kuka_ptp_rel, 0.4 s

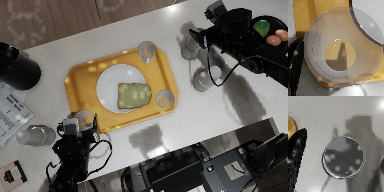R joints 9 91 -78 8 -4 1, 475 -282 215, 77 6 -64, 7 -100 0, 74. L joints -31 79 -41 -16 19 -2, 354 197 155, 74 -20 -64, -26 -97 1, 69. Camera 239 30 865, 16 -7 -99, -40 -92 0

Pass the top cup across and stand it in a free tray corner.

R: PTP_REL {A1 -0.12, A2 0.54, A3 4.31, A4 -4.87, A5 0.20, A6 0.17}
R: GRIP(73.9)
L: PTP_REL {A1 0.35, A2 1.90, A3 4.28, A4 -6.30, A5 -0.38, A6 -0.04}
L: GRIP(68.1)
